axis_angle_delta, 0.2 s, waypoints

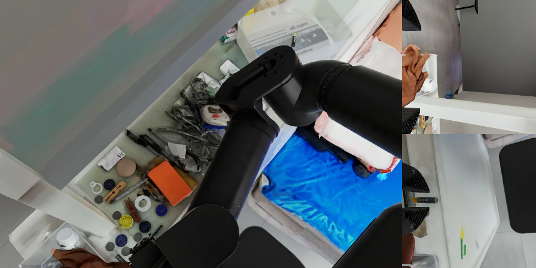R 284 60 16, 20 -4 -98, 19 98 0, 21. L 271 232 172, 96 -12 -25, -12 -99 1, 105. Camera 180 36 773, 26 -31 -91, -76 -65 0

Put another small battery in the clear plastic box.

right position: 0.0 0.0 -0.2; rotation: -0.95 0.28 0.16 0.1; gripper: 1.2
